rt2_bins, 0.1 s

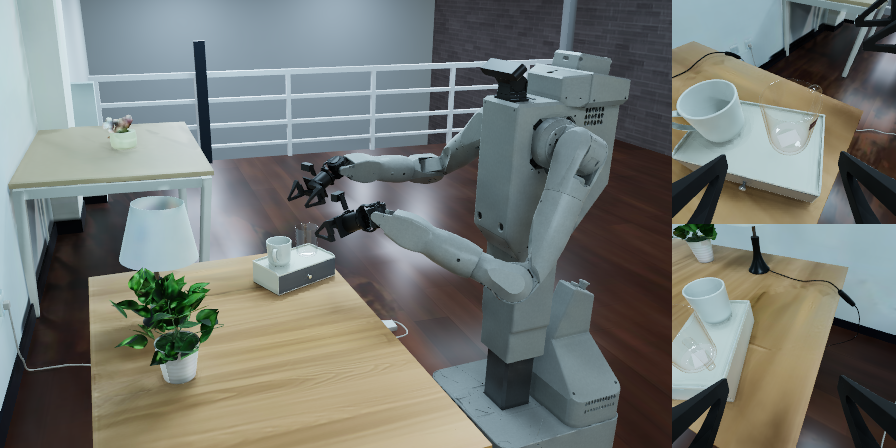R 641 -424 192, 84 34 -42, 38 -93 0, 90. L 638 -159 179, 49 -76 -42, -84 -54 -1, 89. Camera 1334 1674 912, -35 -87 -34, -93 37 0

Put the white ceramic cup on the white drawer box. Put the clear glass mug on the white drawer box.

0 128 128 128 128 128 128 1 128 127 128 128 128 128 1
